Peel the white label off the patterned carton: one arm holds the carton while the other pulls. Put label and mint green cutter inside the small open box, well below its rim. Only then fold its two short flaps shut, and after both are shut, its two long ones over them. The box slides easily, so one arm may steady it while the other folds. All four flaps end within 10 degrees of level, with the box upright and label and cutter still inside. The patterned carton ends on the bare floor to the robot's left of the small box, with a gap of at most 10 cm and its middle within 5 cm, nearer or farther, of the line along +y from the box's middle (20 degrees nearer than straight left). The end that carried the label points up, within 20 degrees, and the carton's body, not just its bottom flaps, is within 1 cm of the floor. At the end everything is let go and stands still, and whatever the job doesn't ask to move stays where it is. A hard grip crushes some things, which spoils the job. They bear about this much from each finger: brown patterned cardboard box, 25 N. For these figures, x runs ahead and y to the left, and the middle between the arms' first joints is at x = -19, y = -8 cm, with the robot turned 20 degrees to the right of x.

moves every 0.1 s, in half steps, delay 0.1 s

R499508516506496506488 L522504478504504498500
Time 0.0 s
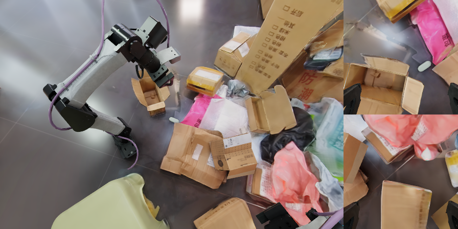C565 R571631224537590523552500414090 L491631352539589523551500414090

R498516532511490512488 L542508458507506497500
R498524547517486518494 L558512442508508496500
R501520539513488516500 L540502462509502494500
R500520543516486515489 L537498469510498492492
R498518547518484517489 L545498465513498492492
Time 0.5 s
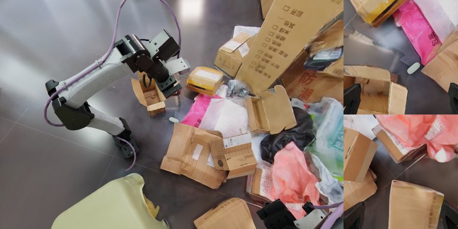C565 R571634230528591530555510417074 L500634343542588522543502410087

R496522553519482518494 L556502451514500490495
R498518542514486514500 L542502466510498492500
R497518544516486515488 L542500473511494491500
R498516547518484517488 L549502470513496492500
R499520552520482520493 L560508456514500493500
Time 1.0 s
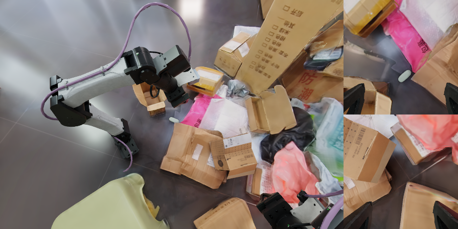C565 R570638239515590541560525424056 L511635330547585525537506407082

R500518540516486515500 L546510471511498495500
R496518543518484517489 L547510473511496495492
R493516546521484516489 L550506468512498493492
R495518554523482520494 L563508455513500492495
R497516541516486515500 L550504468510500492500
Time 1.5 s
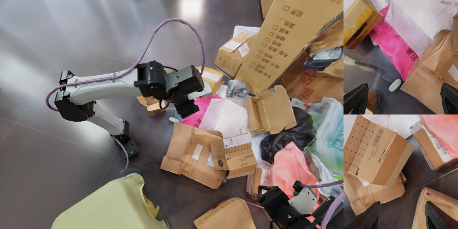C565 R570642246501587550562538432045 L521639320549583526532511406074

R498516542518484517488 L550500471511498491495
R495514544519484518488 L555496467512498489500
R495520552523482520494 L567498453512502489500
R495516540518484517500 L555494464509500489500
R494514542519484518488 L555488467511500488500
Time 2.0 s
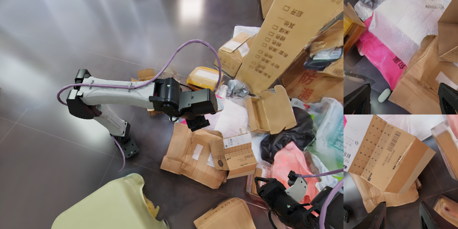C565 R570646253490582556562550439034 L529642311550582527527515405070

R495512544522484517488 L559484465512500486500
R495516552524482521494 L571486451513502484500
R497512541519486515500 L556490463511502488500
R497512541519484518489 L555492464511500488491
R495508544522482517488 L559488462512500486491
